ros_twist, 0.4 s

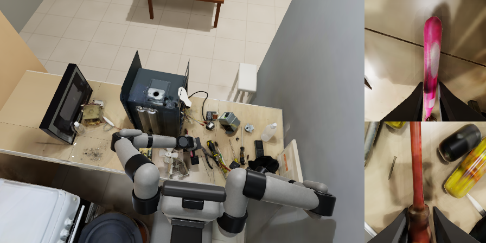R 193 -285 16, 10 13 -99, 81 -58 1, 27. L 360 10 15, 24 7 -97, -29 96 0, 16. Camera -123 33 1242, 46 3 -89, 9 -100 2

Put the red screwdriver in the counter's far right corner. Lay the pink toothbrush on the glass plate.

right_twist: {linear: {x: -0.001, y: -0.001, z: 0.000}, angular: {x: 0.00, y: 0.00, z: 0.00}}
right_gripper: {position: 0.025}
left_twist: {linear: {x: 0.000, y: -0.001, z: -0.002}, angular: {x: 0.00, y: 0.00, z: 0.00}}
left_gripper: {position: 0.015}
